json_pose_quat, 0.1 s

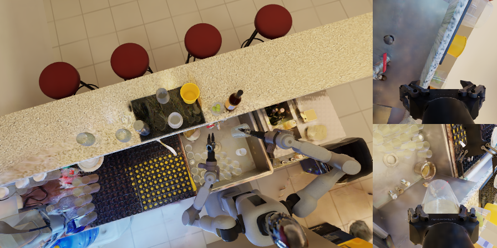R 523 -77 626, 47 50 -73, 29 69 66, 75. L 567 129 623, 94 -27 19, -8 38 92, 101. Camera 449 338 1949, 17 -5 -98, -29 -96 0
{"right": {"position": [0.523, -0.077, 0.626], "rotation": [0.182, 0.227, 0.901, 0.321], "gripper": 0.075}, "left": {"position": [0.567, 0.129, 0.623], "rotation": [0.689, 0.431, 0.466, 0.350], "gripper": 0.101}}

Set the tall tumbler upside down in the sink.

{"right": {"position": [0.521, -0.085, 0.611], "rotation": [0.182, 0.220, 0.908, 0.305], "gripper": 0.034}, "left": {"position": [0.565, 0.134, 0.627], "rotation": [0.673, 0.451, 0.459, 0.365]}}
